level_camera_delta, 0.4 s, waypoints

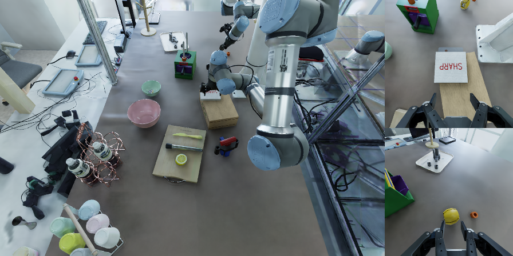R 245 870 1385, -25 86 44, 76 -10 64, 45. L 125 836 852, 0 97 22, 100 0 1, 88. Camera 1000, 1 81 59, 100 -1 0

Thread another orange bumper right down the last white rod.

R580554556519534523501 L500500500500500500500
